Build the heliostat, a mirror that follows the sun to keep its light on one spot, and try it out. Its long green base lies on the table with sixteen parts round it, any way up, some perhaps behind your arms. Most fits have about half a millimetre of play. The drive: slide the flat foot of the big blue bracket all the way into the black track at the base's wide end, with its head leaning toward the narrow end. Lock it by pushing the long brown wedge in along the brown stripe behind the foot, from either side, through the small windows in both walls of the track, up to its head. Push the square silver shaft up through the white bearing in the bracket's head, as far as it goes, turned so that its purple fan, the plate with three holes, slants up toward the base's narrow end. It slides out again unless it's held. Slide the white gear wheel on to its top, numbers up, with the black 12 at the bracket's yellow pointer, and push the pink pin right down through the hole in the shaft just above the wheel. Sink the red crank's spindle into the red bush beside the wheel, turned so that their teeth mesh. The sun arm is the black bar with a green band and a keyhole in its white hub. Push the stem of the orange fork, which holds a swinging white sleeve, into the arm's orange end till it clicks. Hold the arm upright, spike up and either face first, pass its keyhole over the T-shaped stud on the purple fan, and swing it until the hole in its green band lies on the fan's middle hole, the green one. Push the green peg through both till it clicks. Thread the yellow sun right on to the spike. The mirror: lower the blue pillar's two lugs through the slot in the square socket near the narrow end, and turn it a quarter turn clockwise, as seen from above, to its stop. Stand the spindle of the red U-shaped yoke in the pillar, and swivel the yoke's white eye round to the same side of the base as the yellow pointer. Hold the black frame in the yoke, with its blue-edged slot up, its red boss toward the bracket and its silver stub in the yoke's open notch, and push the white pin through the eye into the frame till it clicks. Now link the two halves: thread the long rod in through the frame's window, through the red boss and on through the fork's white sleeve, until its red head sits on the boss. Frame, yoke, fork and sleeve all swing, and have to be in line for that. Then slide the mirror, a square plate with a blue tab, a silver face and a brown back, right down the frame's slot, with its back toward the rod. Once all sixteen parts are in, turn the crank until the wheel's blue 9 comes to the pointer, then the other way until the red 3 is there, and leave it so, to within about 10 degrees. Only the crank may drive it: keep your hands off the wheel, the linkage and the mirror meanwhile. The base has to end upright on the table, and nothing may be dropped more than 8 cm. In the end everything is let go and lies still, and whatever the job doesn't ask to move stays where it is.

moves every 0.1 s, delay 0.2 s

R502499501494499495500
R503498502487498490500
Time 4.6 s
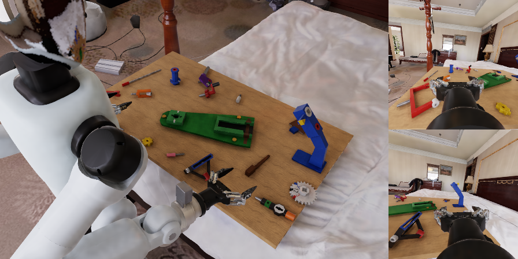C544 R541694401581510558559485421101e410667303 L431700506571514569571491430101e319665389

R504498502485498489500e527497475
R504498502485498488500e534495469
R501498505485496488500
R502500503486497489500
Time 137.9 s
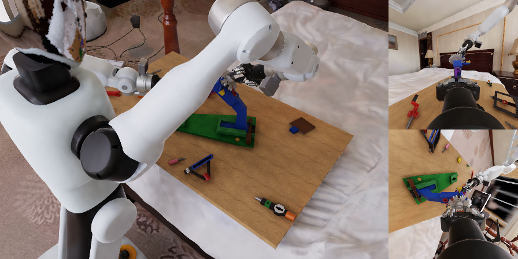C544 R531662485448557563432427510030e523565382 L510679490598502482481500402008e350650504

R500500500 L500500498
hold
hold
hold
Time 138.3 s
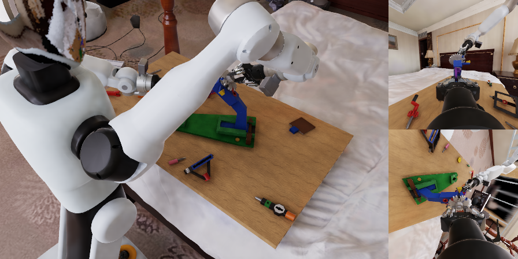C544 R531662485447557563432427510030e523565382 L510679490598502481481500402008e350650504

R503497500
R506494500
R506494500
R505495501
R504495502
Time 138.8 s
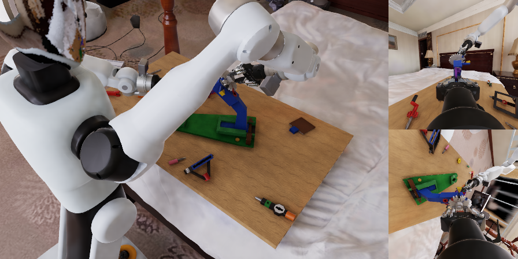C544 R531662484447558562433427510030e523565382 L510679490598501481481500402008e350650504

R504495502
R505495502
R504495502
R504495502
R504495502
R502498502
R500500501501501499490
R499501501
R497502501
R495504501
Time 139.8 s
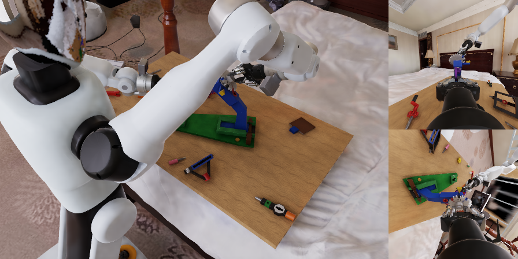C544 R531662484448558563432427510030e523565382 L510679490598502481481500402008e350650504

R500500500
R500500500
hold
hold
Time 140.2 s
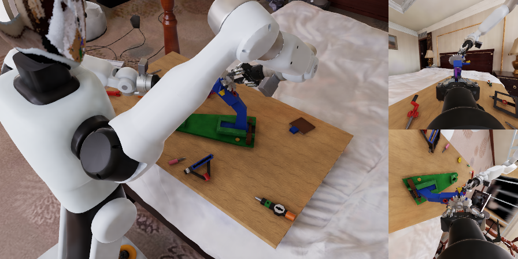C544 R531662484448558563432427510030e523565382 L510679490598502481481500402008e350650504

hold
R498503500
R496505500
R494506500
R494507500
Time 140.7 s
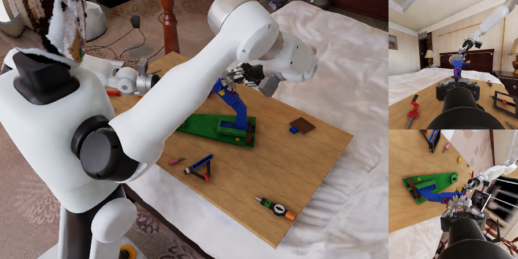C544 R530663485448557563432427510030e523565382 L510679490598502481481500402008e350650504

R493507500
R494507500
R494507499
R493508499498499500490
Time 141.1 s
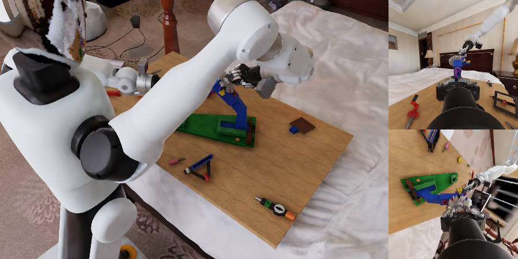C544 R528665485448557563432427510030e523565383 L510679490598502481481500402008e350650504

R500500500500500500490
R500500500
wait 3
R499501500500500500516
R499501500500500500516
R499501500500500500513
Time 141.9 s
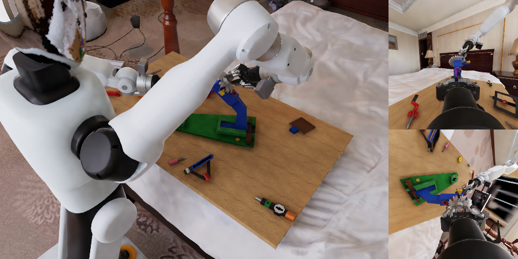C544 R528665485448557564432427510031e522565383 L510679490598501481481500402008e350650504

R499502498
R499501499
R500501499
hold
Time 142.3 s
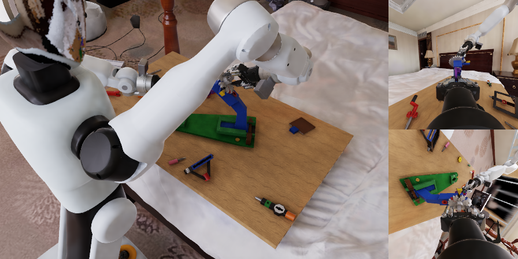C544 R528665485448557564432427510044e522564382 L510679490598501481481500402008e350650504

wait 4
R506493492
R512487484
R510489489
R504495498
R500498501
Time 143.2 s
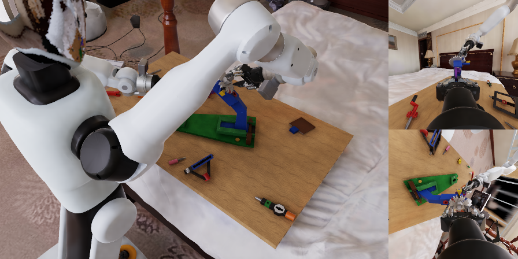C544 R531662481448557564432427510044e523564380 L510679490598501481481500402008e350650504

hold
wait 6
R499494486501493496484
R498489473502487493484
R499489475503485492489
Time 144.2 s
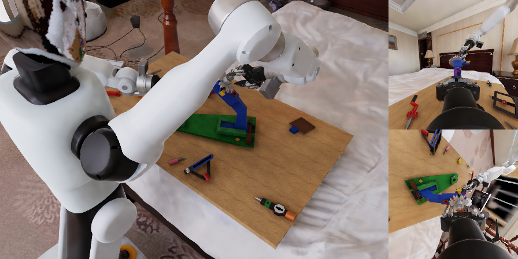C544 R530661479446558561430429506040e522563378 L510679490598501481481500402008e350650504

R495494480503484492500
R492498484504484491500
R490499486504484491500
R488501486503483492500
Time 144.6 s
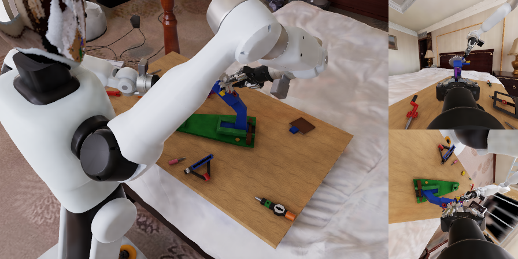C544 R528659469441563551422439486029e522561376 L510679490598501481481500402008e350650504

R487503487503483492500e503501492
R488504488503484491500e504501490
R487503489504484492500
R485505489504483492500
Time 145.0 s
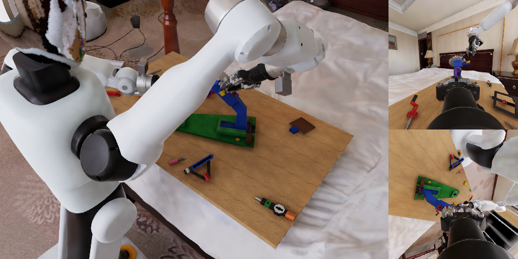C544 R524660463439569538421450464029e521560375 L510679490598501481481500402008e350650504

R484507488503483492500
R484508488503483492500
R484509488503483492500e498497498
R484510489503483492500e498497497
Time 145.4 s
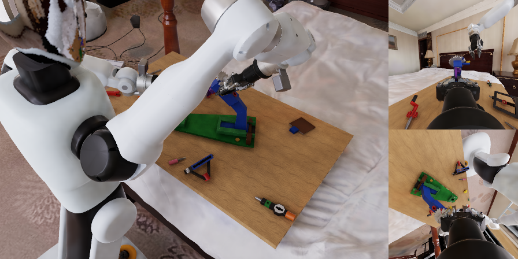C544 R518663458440575526427462443029e519558375 L510679490598501481481500402008e350650504

R483510491504483492500
R483511490503483491500
R483512489503483492500
R483512489503483492500e495496499
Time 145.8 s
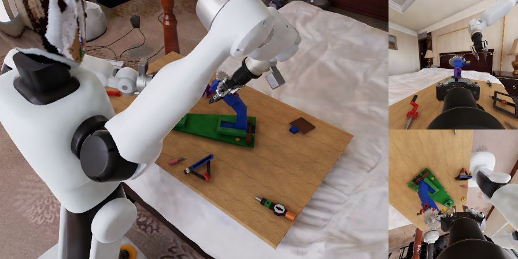C544 R513667453445582515440474425029e517556375 L510679490598501481481500402008e350650504

R483513489503483492500
R481512491503483492500
R482514490502483492500
R481515489503482492500e496496499
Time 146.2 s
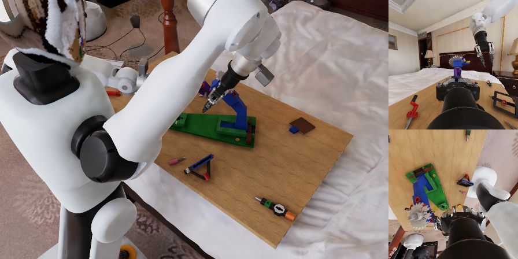C544 R507673449454589506457484411029e514554375 L510679490598501481481500402008e350650504

R481516489503483492500e498498497
R479515491503483493500
R480516491503482492500
R480518490503482492500
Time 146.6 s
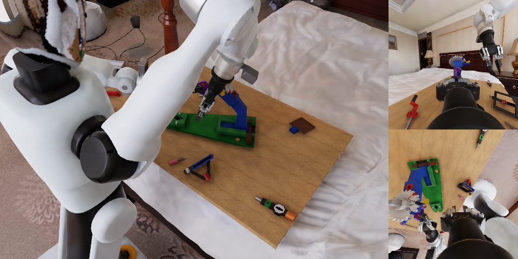C544 R501679446465594500480493402029e511552376 L510679490598501481481500402008e350650504

R479519490502483492500e502502502
R479521490502483492500e507506502
R476522492503483493500
R476524491502483493500
